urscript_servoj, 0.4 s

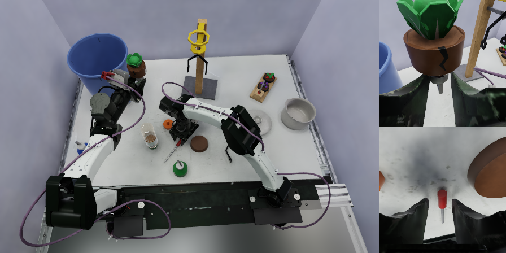R joints 49 136 110 -65 1 88, 271 60 17, 1 -1 -100, -62 -78 0, 38. L joints -8 70 39 40 21 -2, 395 190 307, 87 -47 15, -47 -88 -3, 31. Camera -158 35 957, 47 -2 -88, -5 -100 0
servoj([0.8626, 2.3672, 1.9211, -1.1292, 0.0131, 1.5334]) # right
rq_move(150) # right
servoj([-0.1482, 1.2163, 0.6873, 0.6984, 0.3622, -0.0429]) # left
rq_move(168) # left

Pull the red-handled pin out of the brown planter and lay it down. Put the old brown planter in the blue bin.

servoj([0.8630, 2.3324, 1.9771, -1.1903, 0.0149, 1.5339]) # right
rq_move(148) # right
rq_move(255) # left
